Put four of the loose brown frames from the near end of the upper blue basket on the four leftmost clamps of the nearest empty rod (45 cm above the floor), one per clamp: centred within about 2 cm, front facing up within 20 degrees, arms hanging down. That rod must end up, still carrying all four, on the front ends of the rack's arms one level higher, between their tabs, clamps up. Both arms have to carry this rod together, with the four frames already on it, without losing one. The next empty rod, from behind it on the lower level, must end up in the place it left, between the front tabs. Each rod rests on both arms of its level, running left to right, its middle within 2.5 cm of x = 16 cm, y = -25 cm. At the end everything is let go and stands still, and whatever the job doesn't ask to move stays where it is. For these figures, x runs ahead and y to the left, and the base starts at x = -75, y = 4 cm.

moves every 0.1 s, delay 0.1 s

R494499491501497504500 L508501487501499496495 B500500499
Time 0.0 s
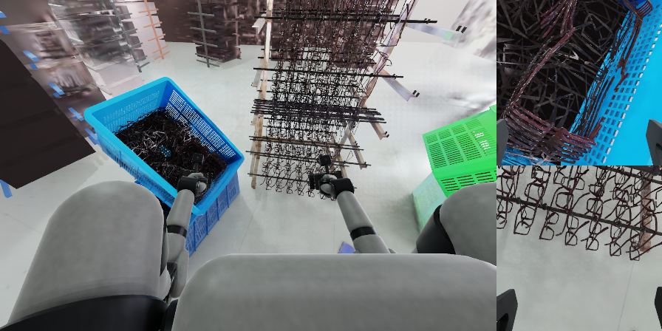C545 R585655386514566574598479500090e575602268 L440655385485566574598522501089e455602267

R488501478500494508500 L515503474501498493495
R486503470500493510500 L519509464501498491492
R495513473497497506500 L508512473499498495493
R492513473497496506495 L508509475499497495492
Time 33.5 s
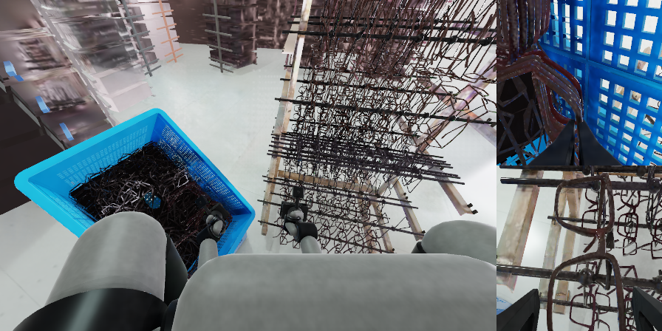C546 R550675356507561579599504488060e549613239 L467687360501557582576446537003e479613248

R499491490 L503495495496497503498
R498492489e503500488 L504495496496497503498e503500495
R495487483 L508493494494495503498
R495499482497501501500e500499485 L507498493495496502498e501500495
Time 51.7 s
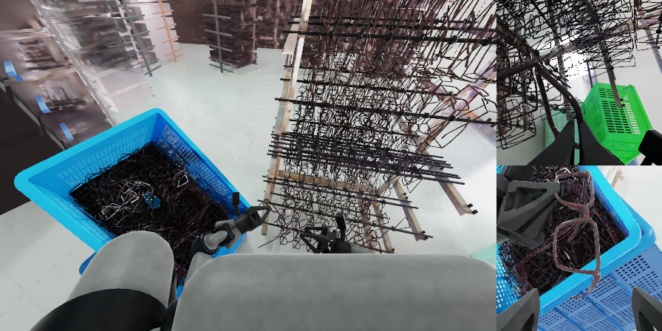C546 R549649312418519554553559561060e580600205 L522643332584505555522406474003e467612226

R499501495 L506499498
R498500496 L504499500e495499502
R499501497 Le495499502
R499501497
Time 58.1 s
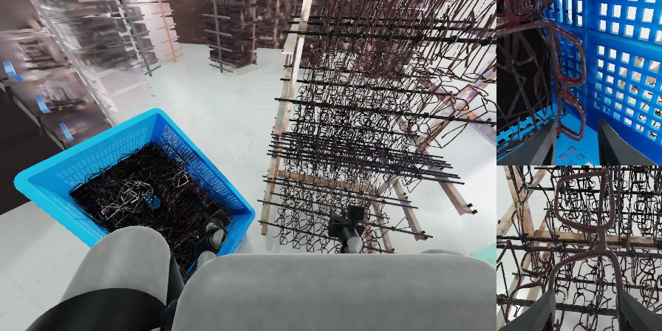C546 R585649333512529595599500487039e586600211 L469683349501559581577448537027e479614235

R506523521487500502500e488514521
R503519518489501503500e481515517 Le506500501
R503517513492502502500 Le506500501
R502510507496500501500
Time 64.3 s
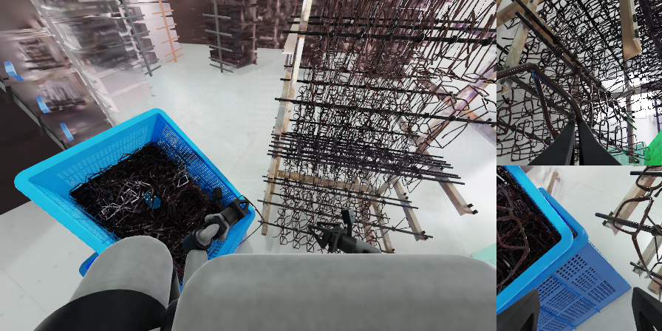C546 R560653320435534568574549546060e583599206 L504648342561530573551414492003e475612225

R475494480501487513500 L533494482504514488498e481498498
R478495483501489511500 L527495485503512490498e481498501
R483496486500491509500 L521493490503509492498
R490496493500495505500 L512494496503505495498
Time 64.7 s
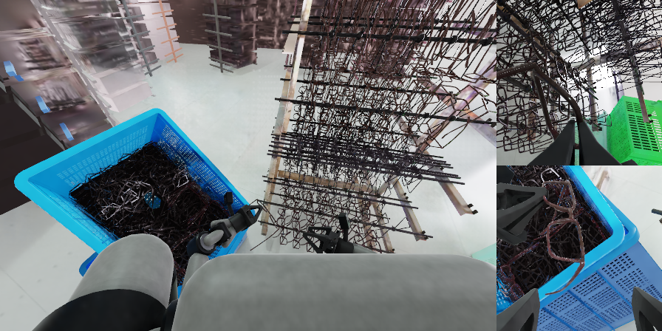C546 R552650313421522557557558558060e585598206 L515646335577516562535408481003e470612224

R494498497500498503500 L511496495502504496498
R496498498 L511496495502504496498
R496499497 L513495494502505496498
R496498498499499502500e507496502 L510496496502504497498
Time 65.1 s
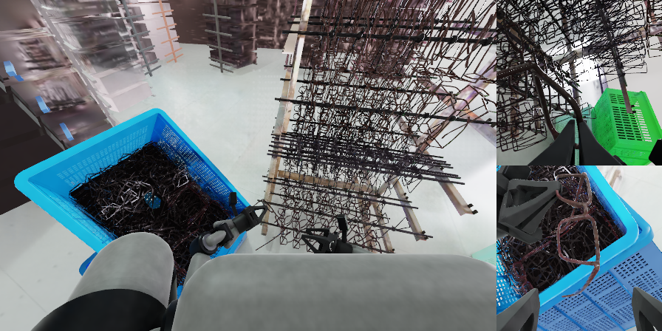C546 R550650312418520554554559560060e586598206 L520644334581509558528407476003e468612225

R496498498e508496502 L508497496501503497498
R497499498 L508498496501503497498
R498500498500500501500 L509497496501503497498
R498500499 L509497496501503497498
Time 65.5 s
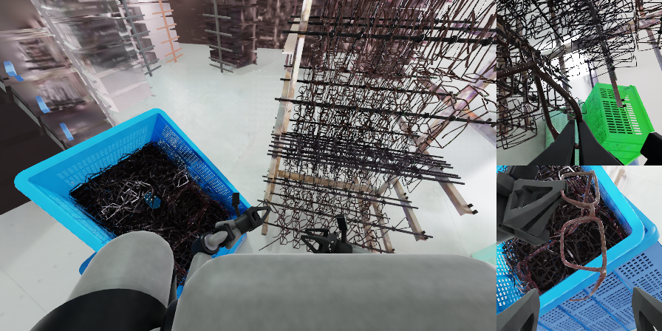C546 R549649311417518553552559561060e587597206 L523643332583505555523406474002e467612226

R498501498 L506498497501502498498e493499503
R498501498 L502499498e493499502
R498500499 L501499499
R498499499
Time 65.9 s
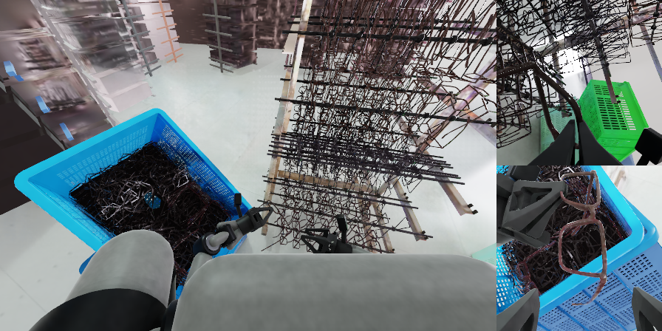C546 R549649311417518553552559561060e587597206 L524643331585503553520406473002e466612226

hold
hold
hold
hold
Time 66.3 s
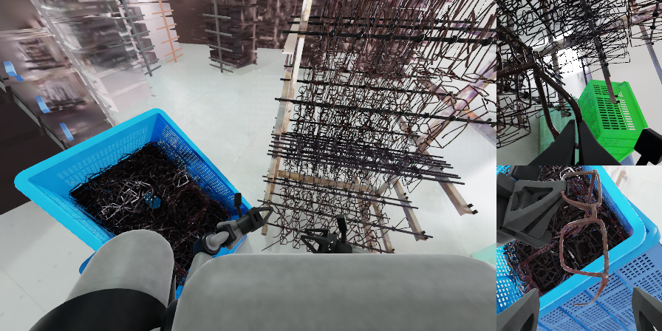C546 R549649311417518553552560561060e588597207 L524643331585503553520406473002e466612226

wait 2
R491502508498497502500
R481503516495494504500
R477502522497495502500
R480499525
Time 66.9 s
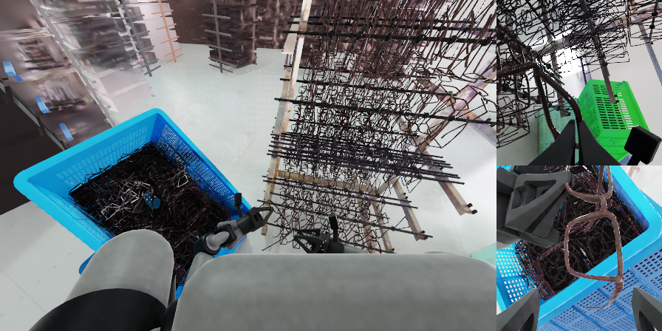C546 R543651313414516548546566560060e588598210 L524643331585502553520406473002e466612226

R481502518
R484504513
R491502512
R493501511e502502511
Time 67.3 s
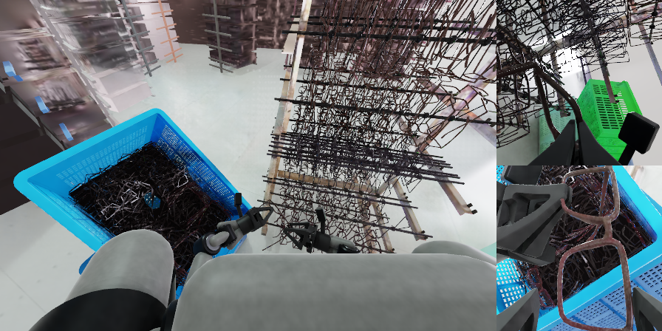C546 R535652318413516547545565561060e587601216 L524643331585502553520406473002e466612226

R497501508e504500508
R500499505
R503498505502500499495
R503498505502500499495
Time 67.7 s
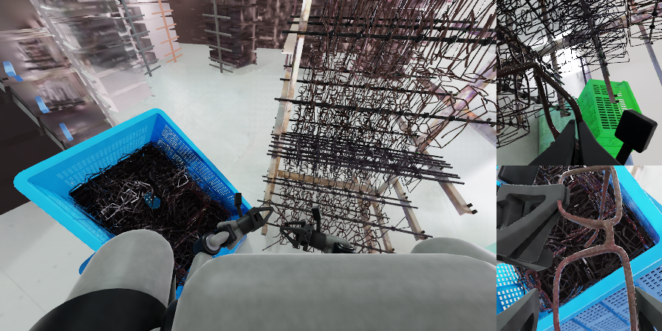C546 R533653319413517547546565560059e587602218 L524643331585502553520406473002e466612226

R503498504501500499492
R503498504501500499492
R502498503501500500492
R502499502501500500492
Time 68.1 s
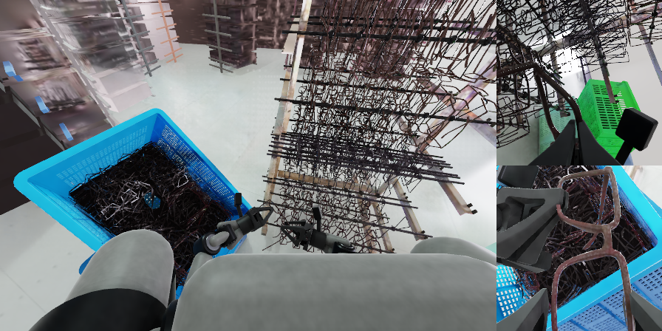C546 R533652320414517548546565561047e588602218 L524643331585502553520406472002e466612226

R501500501500500500492
R500499501500500500492
R499499501500500500492
R500499500500500500495
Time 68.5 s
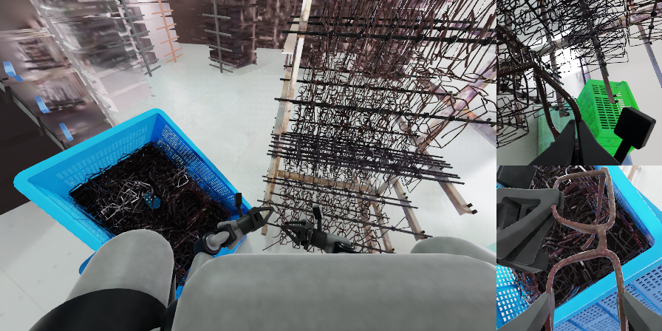C546 R534653320414517548546564561040e588602219 L525642331585502553519406472002e466612226

R500499500500500500495
R500500500500500500506 L500500500500500500526
L500500500500500500526
L500500500500500500519
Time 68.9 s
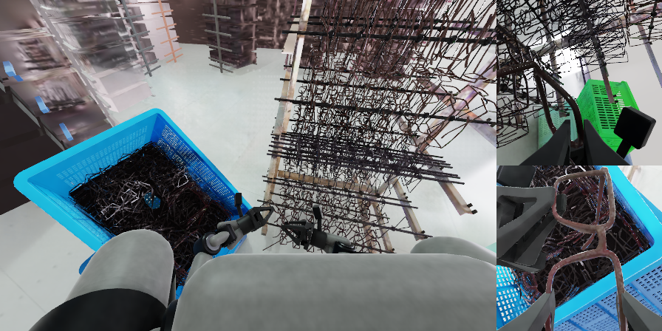C546 R534653320414517548546564561040e588602219 L525642331585502553519406472016e466612226

hold
hold
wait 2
L488500493
L476500486
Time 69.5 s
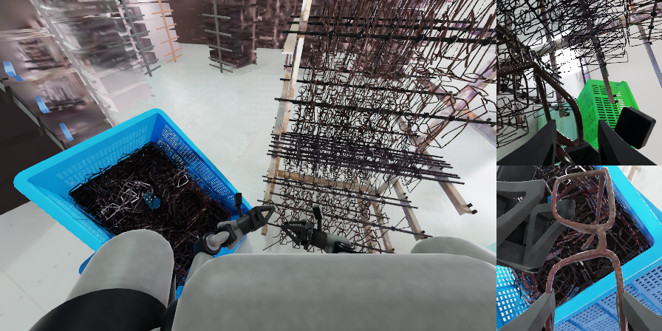C546 R534653320414517548546564561040e588602219 L524642331585502553520406472026e465611226

R504500500501502499500 L471502486502502504500
R507499500501503498500 L477504487503505506500
R520498498502509496500 L479503495506507509500
R531499494502513494500 L479505500508507513500
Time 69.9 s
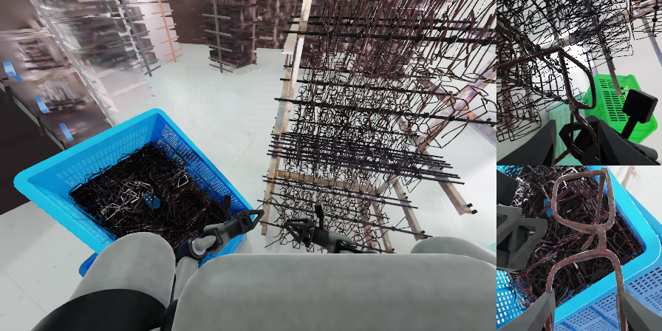C546 R537651323416518551550561561040e588601218 L513644327586506551525409468026e458610223

R524504488500511495500e504489478 L485502503507505510500
R521504487499510496500e503489479 L485500504508505509500
R527501490501513494500 L483502504509507511500
R524502492501511495500 L484502504507505509500
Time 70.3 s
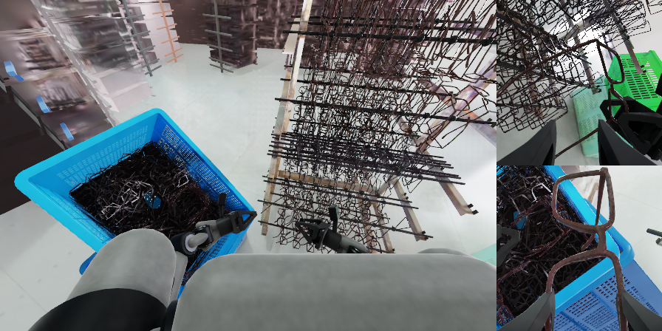C546 R549649322428522565565553554040e588599211 L507646328588514545535417457026e451607225

R521503490500511496500 L483502505507505509500
R529500492501514495500 L482505504508506511500
R525501492501512496500e495493483 L484505504506505510500
R523502490501511497500e493489487 L483504505506505510500
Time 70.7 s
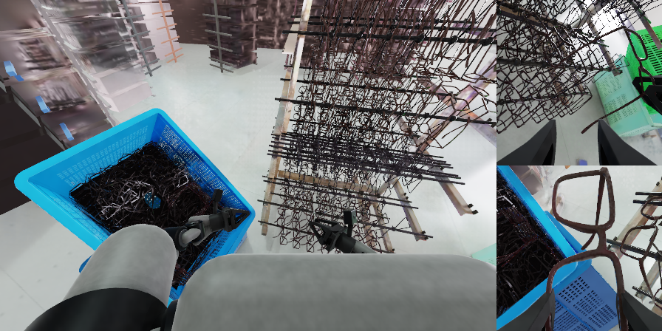C546 R561648322442526577578545544040e585597204 L500647330589522541543428445026e444605228

R529501491502513495500 L481505504507506511500
R527502491500512495500 L484503502505505509500
R526500490500512494500 L487497503506506509500
R531497491501514493500 L484499504508507511500
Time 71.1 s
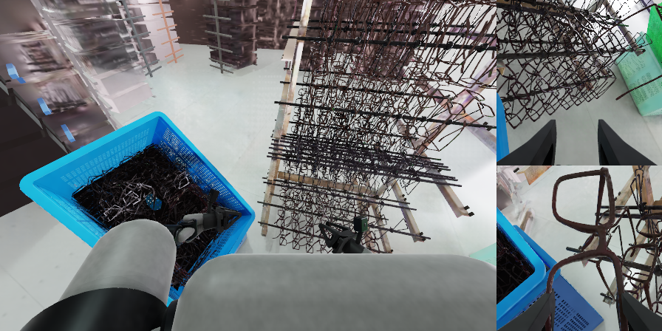C547 R573651323455525585586538534040e585597204 L494654332587531539550440437026e442603232

R525500491500512495500 L485499503506505509500
R525498492501511495500 L485498503506505509500
R533498491502514493500 L484501503508506511500
R528502490500512495500 L485503502505505509500
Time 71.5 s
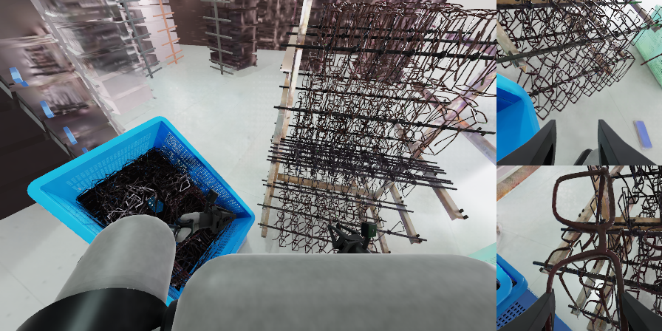C546 R582654322472525593593529520040e578599202 L486660334584540536552455427026e438601235

R525500491501512495500 L485502502505505509500
R532500492502514493500 L483503503508507511500
R527503491500511495500 L485504502506505509500
R523504500499510493500e487507504 L483504503506505510500
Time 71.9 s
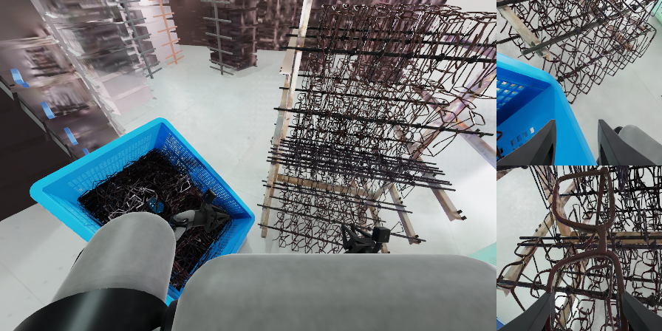C546 R593654321491523597598521504040e573599203 L479662336581548534551471419026e434598238

R528503509499512489500e487511512 L479505505508507513500
R526508521497511488500 L475506506509507515500
R519509531495507488500 L477505506509506514500
R509507525496503492500 L484503503506504509500
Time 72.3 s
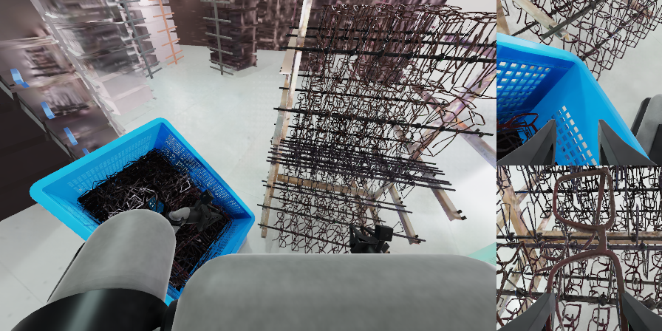C546 R603657325508527596599506490040e570603207 L472664338575558533547489412026e430596240

R506513520492501497500 L481504504506504510500
R506524518486501501500 L477505506509506513500
R504527522485500502500 L473506508510507515500
R505524524486499501500 L473506508510507515500
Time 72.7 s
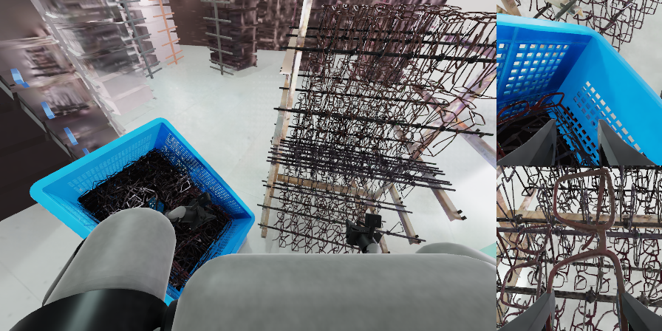C546 R606665333511540591599502487040e573606217 L464666340567566534539507408026e428594242

R505524521486499500500 L474505508510507515505
R504522519487500500500 L475505507510506515505
R503511512493500500500 L475505506510507515500
R501502505 L475506506510507515500
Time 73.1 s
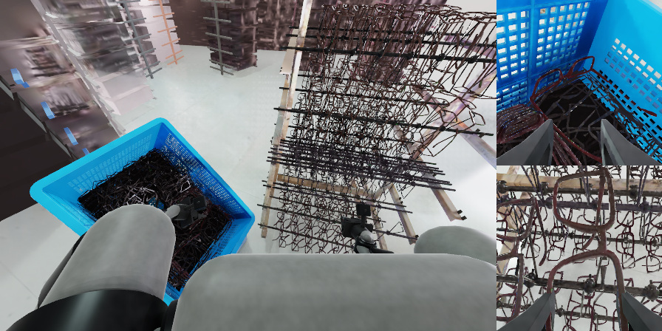C546 R607674341510556582599502487040e578607228 L453669343556574538526528408030e426592244

L476505506509506514500
R500502497 L481503506508505511500
R500501498 L485503504507504509500
R500501498 L491502502504502505500
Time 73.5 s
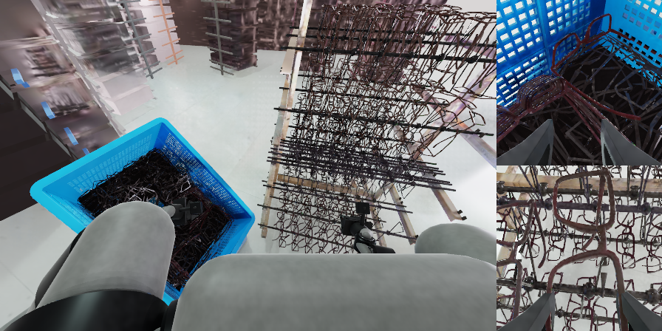C546 R608675342510556582599502487040e578607230 L445671345545578543512543410030e425590246

R500501498 L494501502503502504500
R500501498 L493501502503502505500
L492501502503502505500
L492501502503502504500
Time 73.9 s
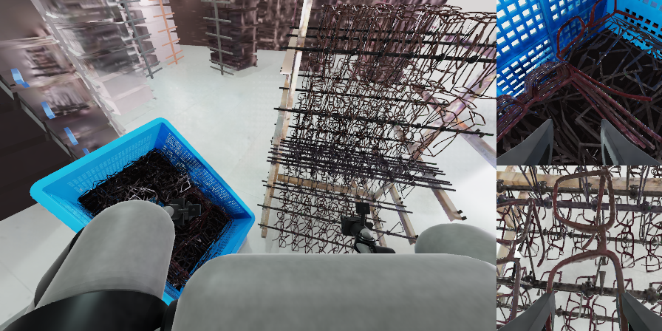C546 R608675342510557582599501487040e578607230 L442672346541579546506548412030e425590247

L492501502503502504500
L492501502503502504500
L495500502502502503500
L497500501
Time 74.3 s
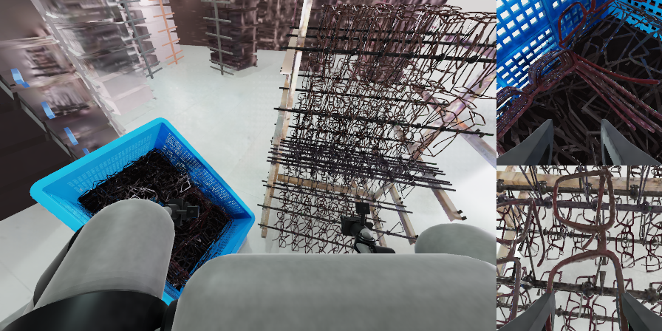C546 R608675342510557582599501487040e578607230 L439673347538580547500551414030e424590247

hold
hold
hold
hold
